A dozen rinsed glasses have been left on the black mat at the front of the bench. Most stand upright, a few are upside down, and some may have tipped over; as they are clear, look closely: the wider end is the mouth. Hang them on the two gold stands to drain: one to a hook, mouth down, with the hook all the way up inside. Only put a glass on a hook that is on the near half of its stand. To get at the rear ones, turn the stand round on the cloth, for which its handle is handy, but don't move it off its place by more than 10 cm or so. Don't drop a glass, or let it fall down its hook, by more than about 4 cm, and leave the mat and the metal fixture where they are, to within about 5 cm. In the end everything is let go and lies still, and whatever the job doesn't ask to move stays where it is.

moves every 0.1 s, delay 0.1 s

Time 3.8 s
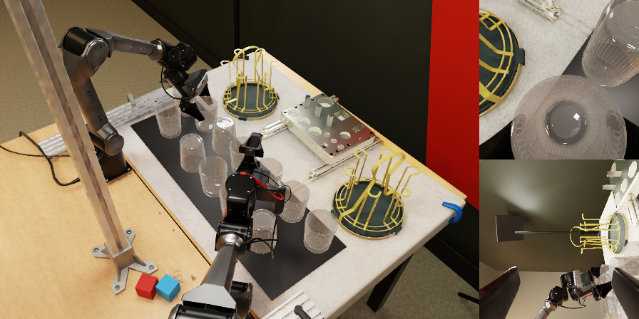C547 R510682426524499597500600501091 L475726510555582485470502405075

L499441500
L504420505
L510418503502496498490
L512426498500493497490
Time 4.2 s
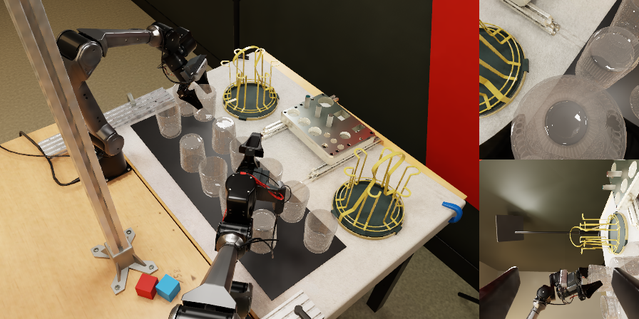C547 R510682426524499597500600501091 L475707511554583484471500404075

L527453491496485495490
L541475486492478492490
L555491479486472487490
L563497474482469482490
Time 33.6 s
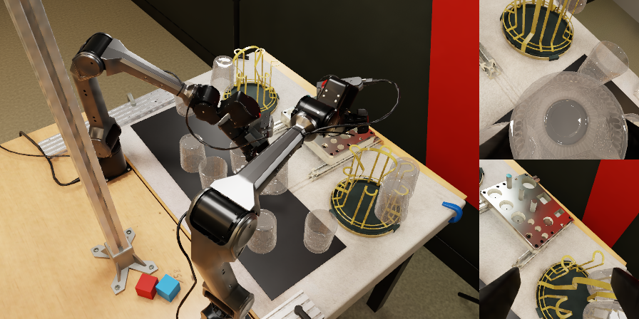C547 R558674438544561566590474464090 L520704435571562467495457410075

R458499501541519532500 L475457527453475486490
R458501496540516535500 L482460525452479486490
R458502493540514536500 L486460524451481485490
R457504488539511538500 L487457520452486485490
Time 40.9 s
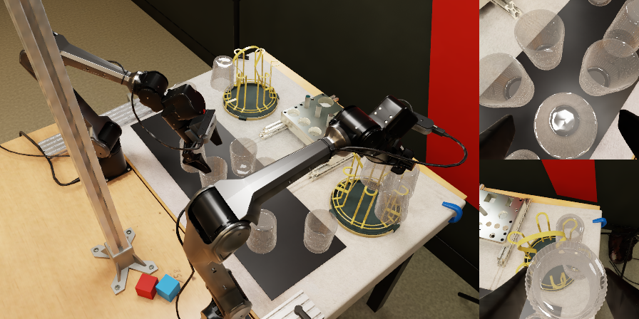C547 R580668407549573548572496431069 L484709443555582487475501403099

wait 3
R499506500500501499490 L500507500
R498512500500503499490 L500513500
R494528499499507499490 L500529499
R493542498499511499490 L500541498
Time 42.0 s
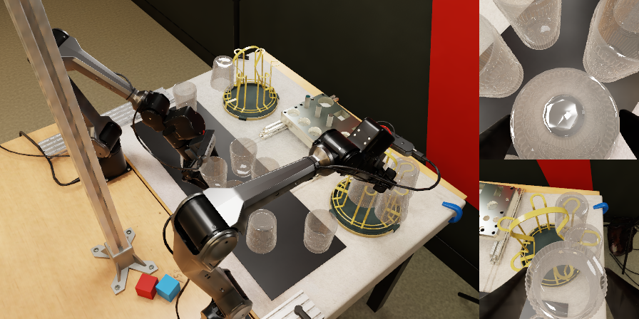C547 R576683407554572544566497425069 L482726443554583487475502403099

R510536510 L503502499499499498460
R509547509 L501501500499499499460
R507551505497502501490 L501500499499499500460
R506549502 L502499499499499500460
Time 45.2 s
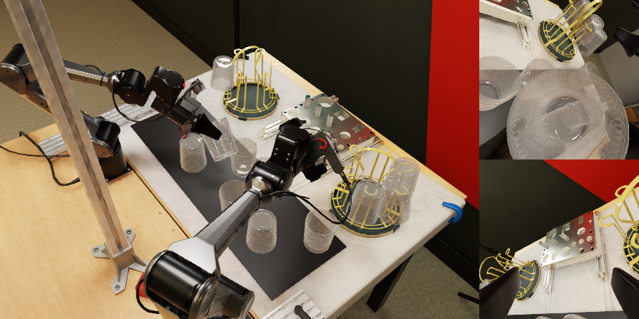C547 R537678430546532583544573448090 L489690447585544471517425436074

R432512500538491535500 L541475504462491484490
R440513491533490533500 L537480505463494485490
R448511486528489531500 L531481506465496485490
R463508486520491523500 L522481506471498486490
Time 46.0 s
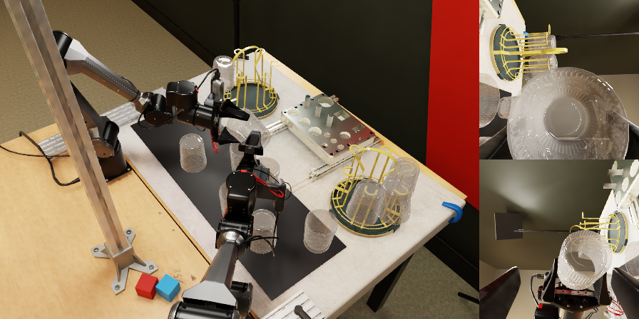C547 R510681427522499597500600501090 L506687449594505465505400498074

R500506498 L501487502499500495490
R500508499 L501488502501500496490
R500508499 L501489502501500496490
R500508499 L501490502501500496490
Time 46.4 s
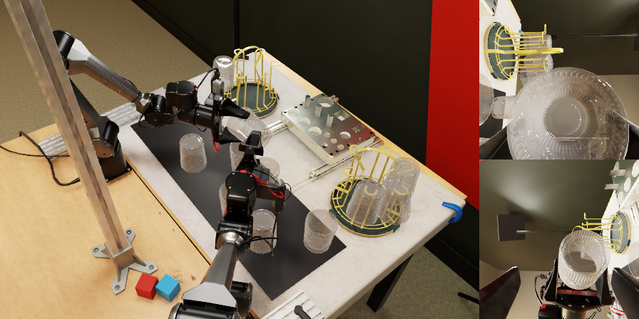C547 R510681426523498597500600502090 L506686449594504465504400500074

R500506500 L501491501501500497490
R500504500 L501492501
R500503500 L501494500
R500502500 L500496500
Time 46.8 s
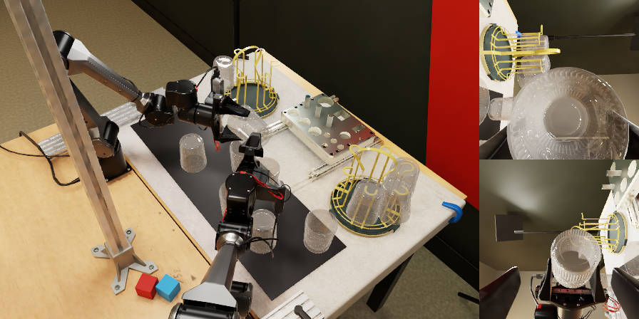C547 R510682426523500597500600500090 L506685450594502465502400499074

hold
hold
hold
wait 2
R500500506
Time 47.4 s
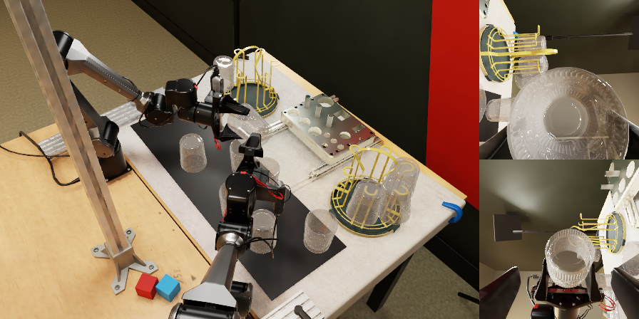C547 R510683426523500597500600500090 L506684450594502465501400499074

R500501513
R502500529501498500500
R503496542
R503492543504498500500
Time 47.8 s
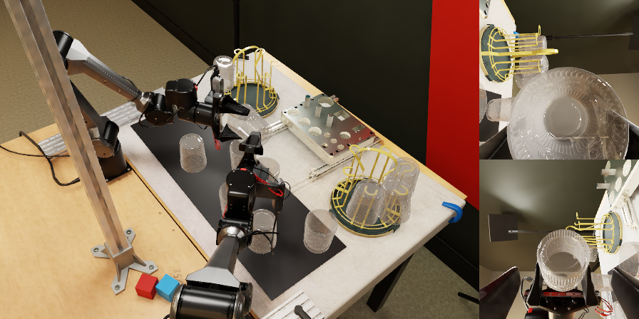C547 R510685431523503597500600497090 L506684450594502465501400499074

R502492538504498500500
R500491524504498500500
R499492514503498500500
R498492507503498500460
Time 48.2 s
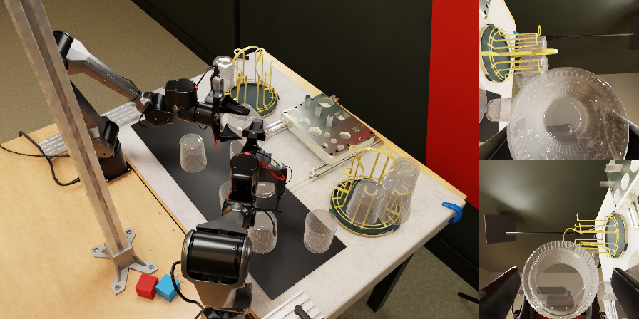C547 R512686442523503597500600497090 L506684450594502465501400499074

R498493504502498500460
R498493504502498500460
R498496503501498500460
R498496503501498500460 L500499500500500499526
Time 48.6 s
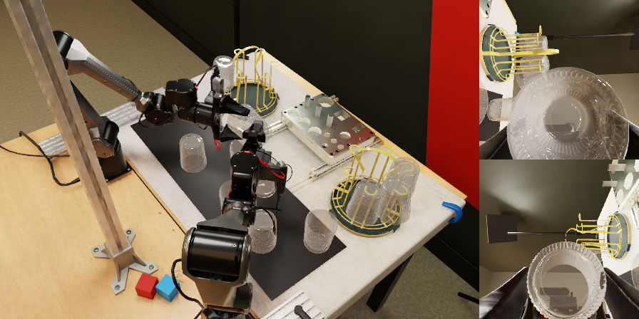C547 R512685442523502597500600498068 L506684450594502465502400499074

R498496503501499500460 L500499500500500499526
R500496500 L491499506500500500521
R503493496 L482505511
R512494492500501499490 L472510518503499503500
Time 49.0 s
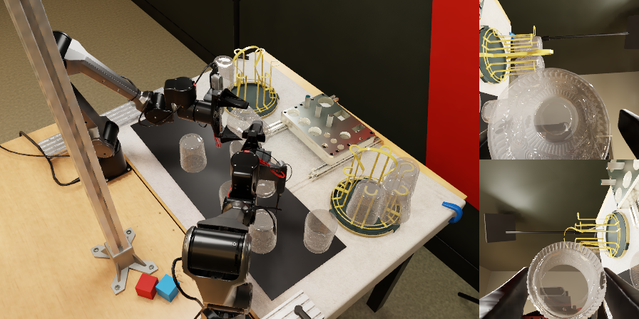C547 R511685443520502598500600498068 L504681451593499464498400499099

R523497488497504499490 L466514525506497505500
R534497495488511497490 L472525523518494509500
R540497504480515496490 L481533519528492512500
R540487505476517494490 L486545514537493518500
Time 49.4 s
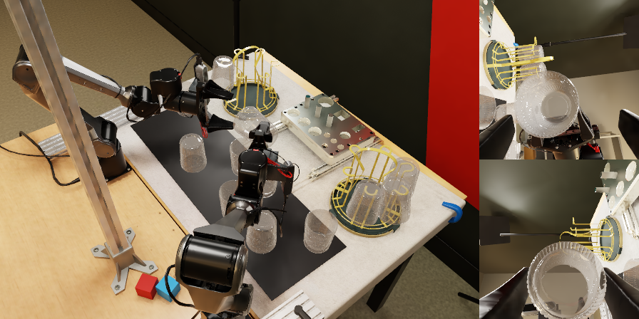C547 R519686442526515595500599485068 L495681458595505469499402482099

R541479500476519493490 L487551514542494521500
R538474489475519492490 L482550514546497524500
R536473480474518491490 L477548513548501525500
R536473472471517491490 L468546512549506527500
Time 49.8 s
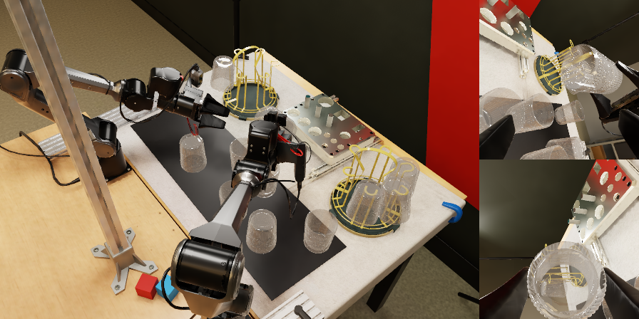C547 R530681442543540581502589455068 L490692462592535483517424437099

R537474468469516490490 L461546511549510529500
R542480468464516489490 L454542510546514530500
R546488471460516489490 L450539510544517530500
R553498475455514490490 L454532509536516527500
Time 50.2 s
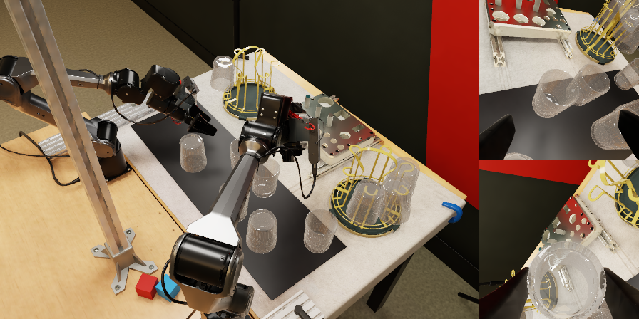C547 R542674434559561553501565424068 L478702465578563498519473406099

R557504477451513490490 L460527507528514523500
R553506478453510492490 L472521505517509517500
R547505477457508493490 L481516503510505512500
R535501479468506495490 L488513502505502508500
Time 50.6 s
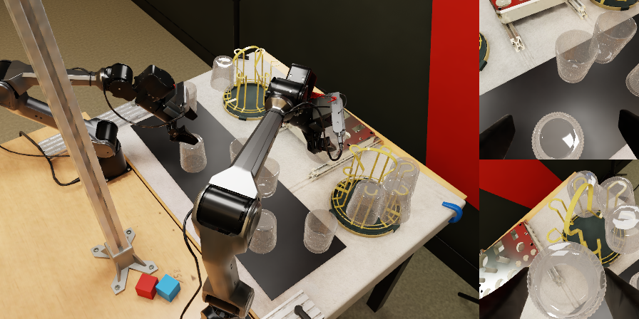C547 R556677430566574516496524403068 L470706467568573505509498400099

R526497482477504496490 L492511501502500506500
R515494487487503496490 L494510501501500505500
R509492490494502496490 L494510501501499505500
R506491492498502496490 L494510501501499505500
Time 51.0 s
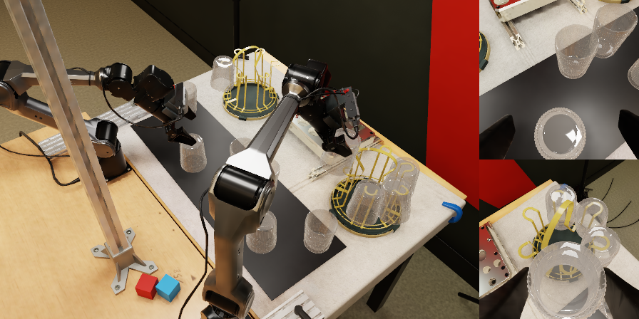C547 R563679427566575496495499400068 L469706467567574505507500400099

R505491493499503496490 L495509501500499504500
R505491493499503496490 L496508500500500503500
R505492493499503496490 L497506500
R505493494499502497490 L498505500
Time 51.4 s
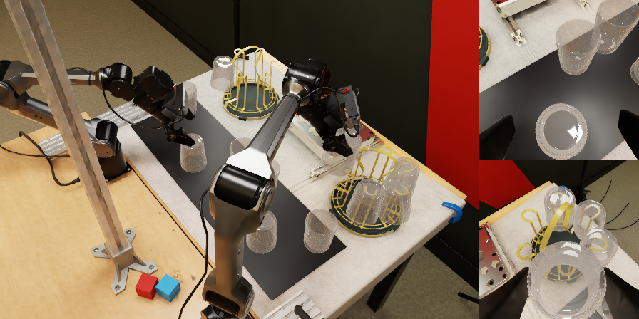C547 R564678426567574495495498400068 L468707467565576506508501400099

R503495496 L499504500
R501497498 L499503500
R500498499
hold
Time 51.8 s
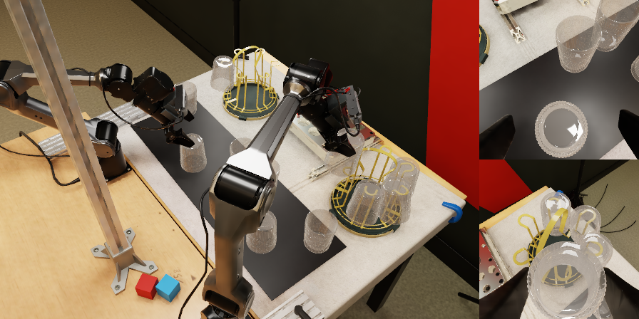C547 R565677425568573493493497400068 L467708467564576506508501400099

hold
hold
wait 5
R502502500 L499503502
R504505500 L498506503
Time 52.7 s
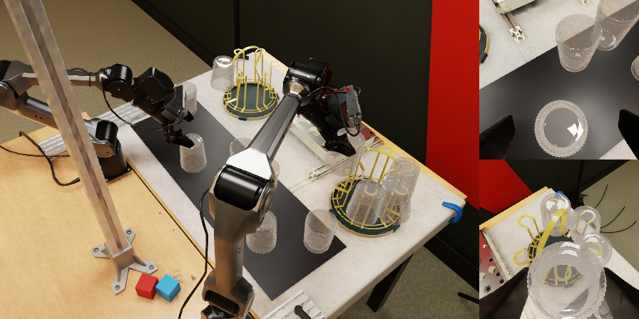C547 R565677425569573494493497400068 L467708467564577506507502400099

R507517501 L497522504
R510530502 L497535504
R511543502 L499542502
R512550502 L501542500
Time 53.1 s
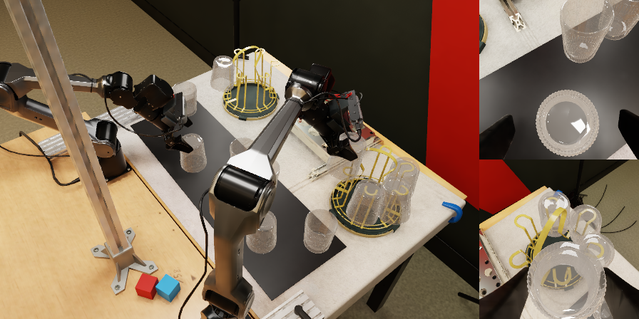C547 R567682425569572493492497400068 L465717469563577507509502400099

R508553503 L503526499
R504554503 L504512498
R502547504 L504502498499501499460
R501541504 L503499498499501499460
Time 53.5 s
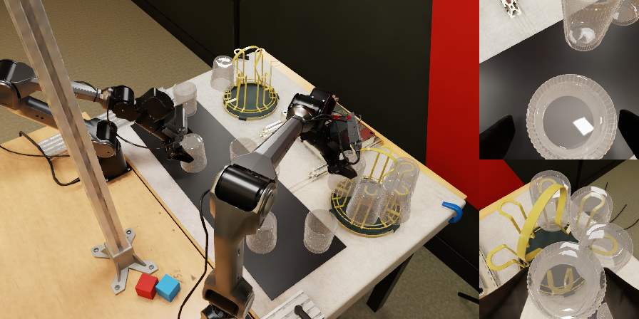C547 R569699424569572492492497400068 L466726470564577507508503400085

R501527504 L502498498499501499460
R500518504 L502496498499501499460
R499511503501499501514 L503478499499500500460
R499509502501499502512 L504461500499499500460
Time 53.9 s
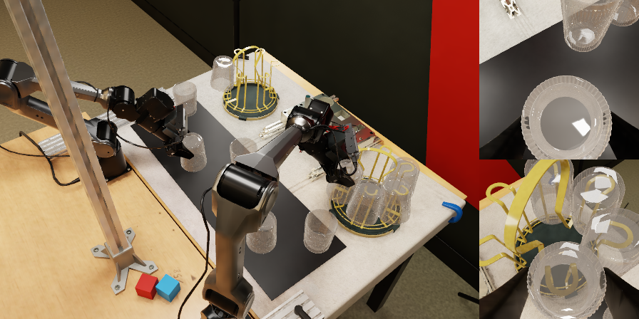C547 R569704424570571493492498400068 L465726469563577507508502400070

R494500502500499502509 L516441513498492501490
R488492501 L531424526498484499490
R482478502501500504500 L542418540498477498490
R478468503502501505500 L545421548498474499490
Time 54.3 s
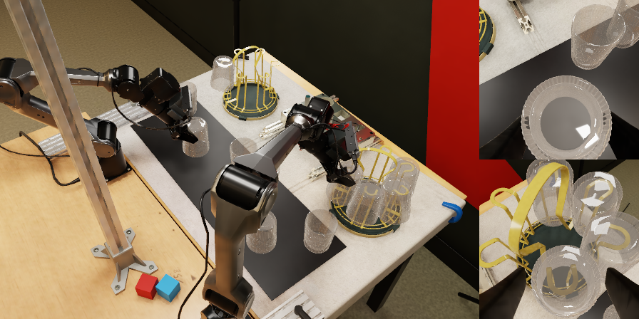C547 R569700425570571494492499400078 L471709474560579511517501401070

R491468505508505512500 L543429553498473501490
R505474506514508518500 L541433555498472501490
R524482506523513527500 L538438558498472500490
R538489504529517533500 L536443560499472499490
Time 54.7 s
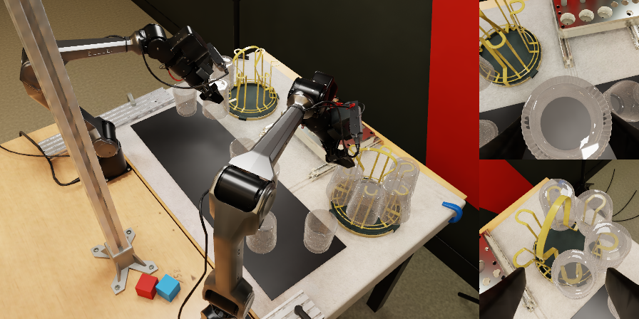C547 R570683427561579501482515403078 L488685493550582528549500413070

R539494501529516532460 L531449562499472499490
R534494500527514529460 L527454563499472499490
R522499501520509522473 L520463557500475499490
R512503502514505517492 L514469550501478498490
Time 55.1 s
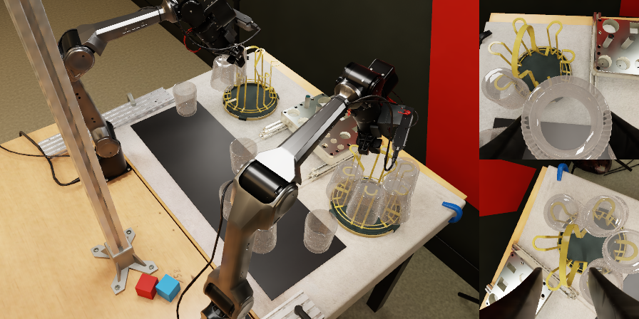C547 R583677425542589517459536416042 L498674511539583539570501428070

R503509503507501511500 L508477535501484498490
R498512505503499508500 L504482524501489498490
R497513506501498506500 L501485512501494497490
R497513506501498505500 L500487506501496497490
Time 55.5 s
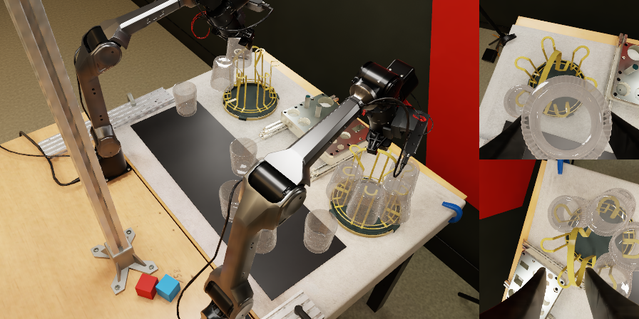C547 R586675425536590524453540421037 L502670523530584545581502441070

R497513505501499505500 L499487502502498497490
R497513505500499505500 L500487502502498497490
R498512504500499504500 L500487502502498497490
R499510502499499503500 L500487501502498497490
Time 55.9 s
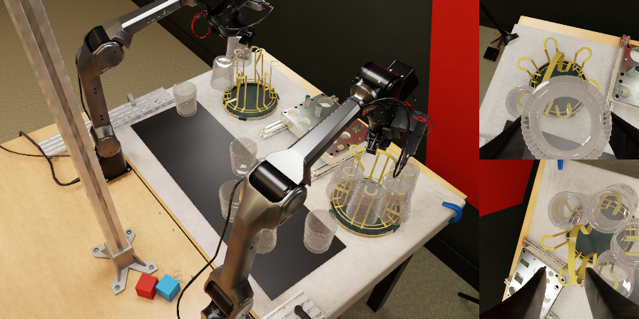C547 R585677426533591525452539421037 L502670524530584545582502442070

R499506501 L499489501501499497490
R499503500 L499493500
L499495500
L499496499
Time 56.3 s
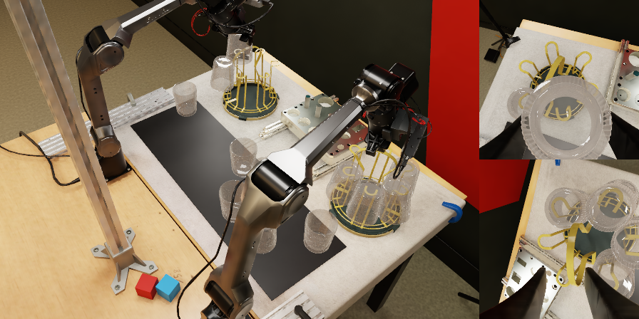C547 R585678426532592525452538421037 L502668524531583546582501443070

L500496499
L500498499
hold
hold
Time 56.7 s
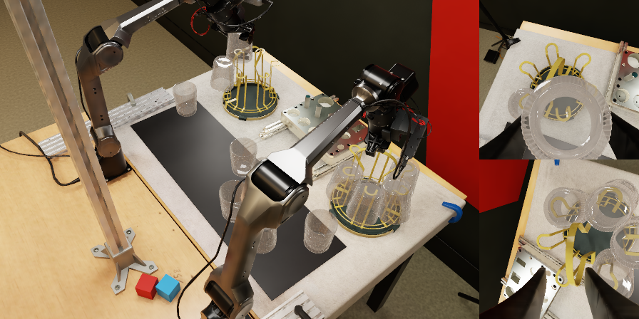C547 R585679426531592525452538421037 L502667524532583547582501443070

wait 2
R501503501 L501507499
R502507502 L502513499
R505519504 L503529498501499500490
R508528508 L504543497
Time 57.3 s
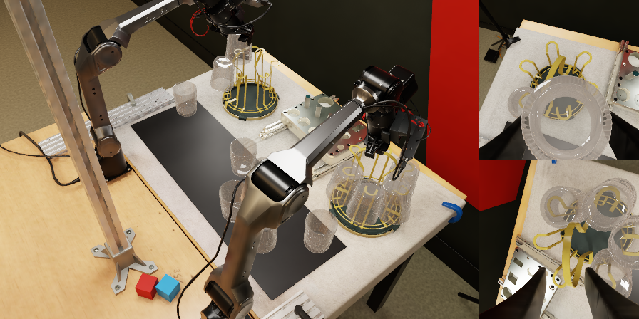C547 R585682426530592523452536420037 L501670524531583547583500444070

R511529510 L505552497
R512526511502500498500 L504554498
R510516509502500498500 L504551503
R507509506 L504548507
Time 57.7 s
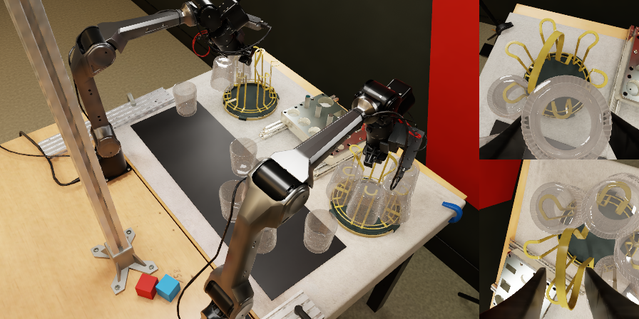C547 R587690428530593523452536420037 L501686523531583546583501444070

R504502504502500498463 L503549506
R504499503502500498463 L502550505
R503498503501499499479 L502542504
R502499501 L502534503
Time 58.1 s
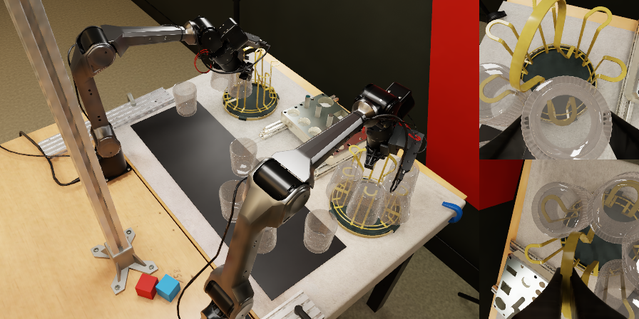C547 R588692429531592525452537421004 L502701523532582547583500444070

R502498501499496498500 L502522502
R501498501498493497500 L502513502
R501499501496486495497 L501507502501501500514
R501499500493481493497 L501505501501501500509
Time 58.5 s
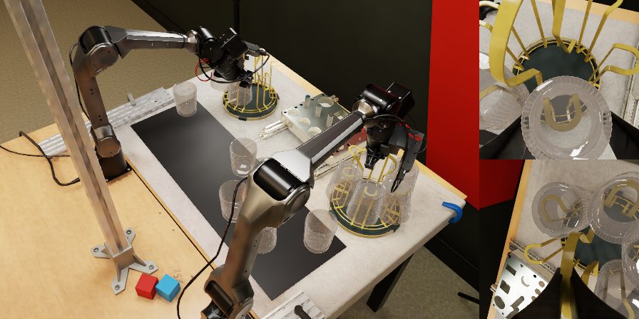C547 R588692429530592525456537418004 L502706524532582547583500444071

R501499500490474491497 L498497498500501501506
R501498499489470489497 L493490493
R501498499487466487497 L491475489499502503500
R501498498486464486497 L489462487499502504500
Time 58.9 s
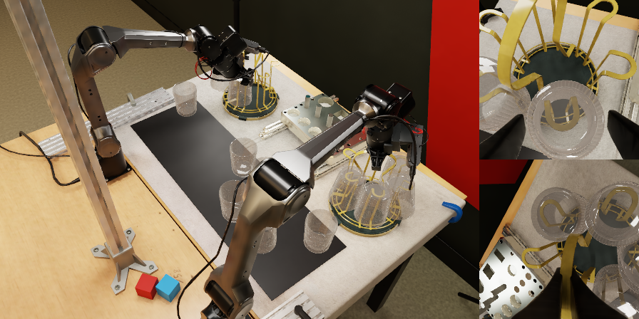C547 R587693429530592526484531406004 L501701523533581548583499444078

R502498498486462486497 L497457498499509507500
R502497498486462485497 L505458509499516510500
R502497497486461485497 L512466526498525514500
R502496498486461485497 L514476538497530516500
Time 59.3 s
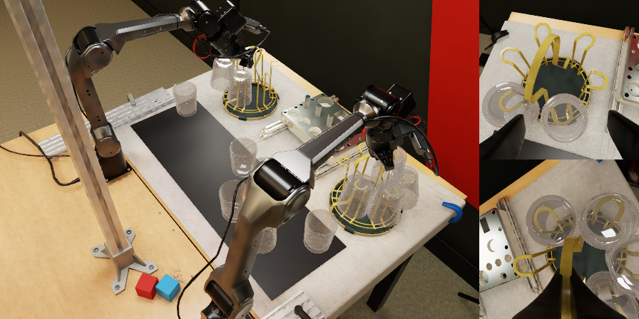C547 R587693429530592526527518405004 L504682526536582545575504434078

R502496498486461485498 L510489537496529515460
R502496498486461485498 L505497531496526513460
R502495498486460485498 L502504518497518509473
R502495499485459484498 L500507510497513506492
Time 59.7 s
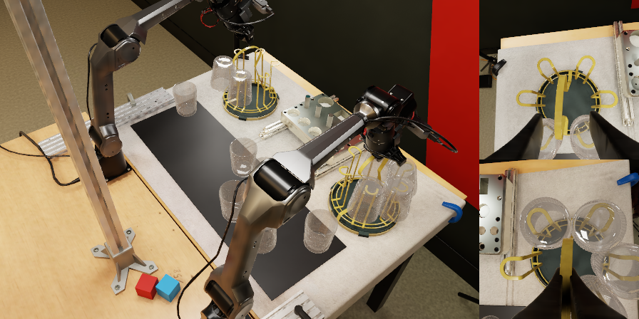C547 R586693428530592526565500424004 L506675539537586534553510416038

R503495499486460485497 L500510502497507504500
R503495499486461485497 L501510499497504503500
R503495499488466487497 L501511498497502503500
R502495500489469488497 L501511498497502503500
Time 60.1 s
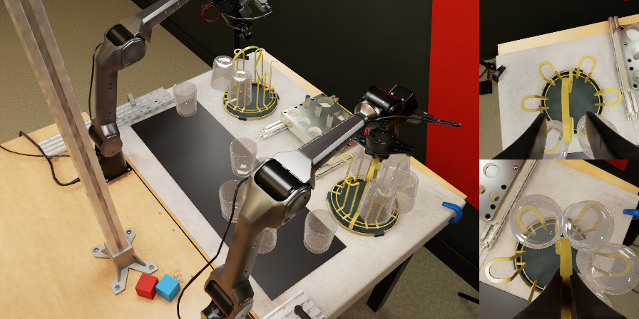C547 R587693428531591527587485453004 L507675540538587532549511413036

R502495500491476490497 L501512498497502503500
R502495501493481492497 L501512498497502503500
R502495501496488494497 L500510498498501502500
R501496501497492495497 L500506499
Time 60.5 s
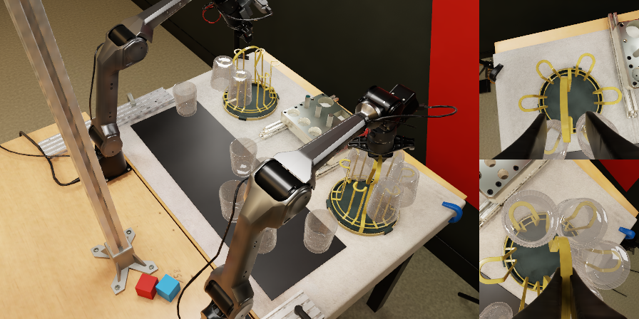C547 R587693427531591527594474478004 L507677540536588530548510413036

R501495501498495496533 L500503499
R501495501499496497534
R500490499499498498523
R498484498500500498505
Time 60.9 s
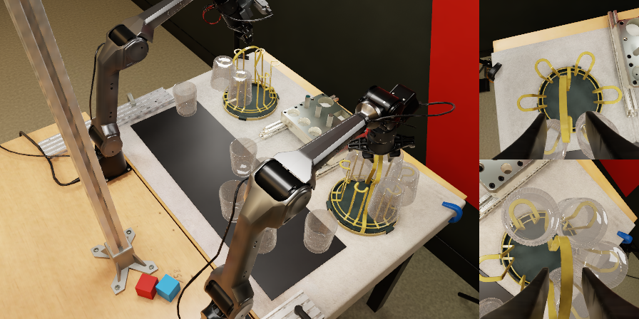C547 R587693427531591527595473483036 L507678540536588530548510413036

R492470494
R487460490501502499500
R480466484505509500500
R475478480508515500500
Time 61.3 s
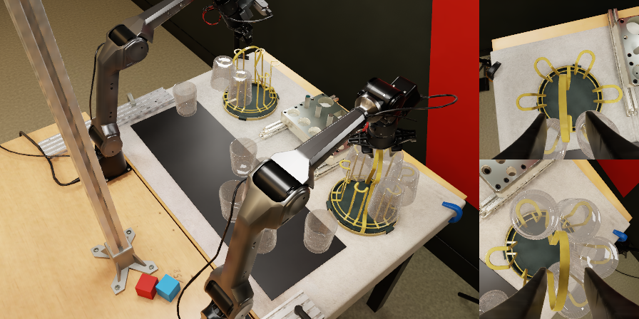C547 R584684424532591528594472482036 L507678539536589529548510413036

R468502475512521502500
R465520473515525503500
R462533471517526504540
R460538470518527503540
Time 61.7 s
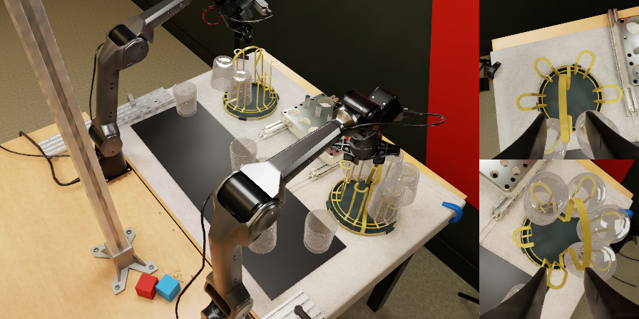C547 R573686416535588530589478459044 L507678539536589529548510413036

R459541469518525503540
R459543469518524503530
R467538474516520502517
R474531479513516502505
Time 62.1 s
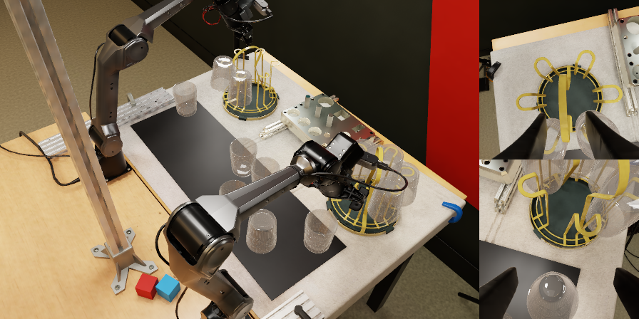C547 R556704402541584535573493432099 L507678539536589529548510413036

R486517489509510500500
R494507495506506500500
R499500500504503499500
R501498502503502499500
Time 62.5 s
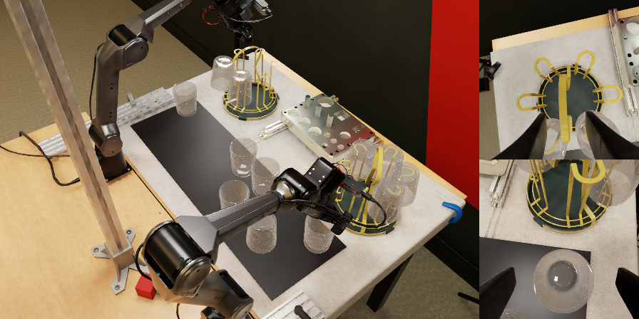C547 R552709399543582537567498426099 L507678540536589529548510413036

R501499502
R501499502
hold
hold
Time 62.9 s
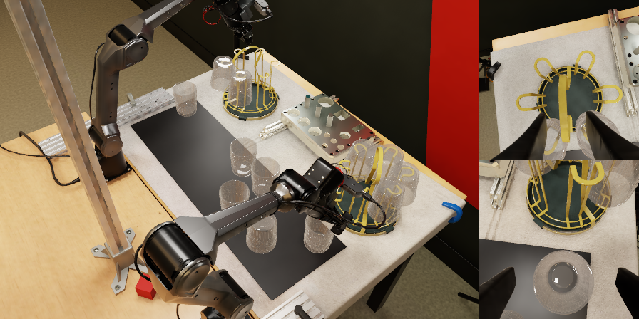C547 R552708399544582537567498426099 L507678540536589529548510413036

hold
hold
hold
hold
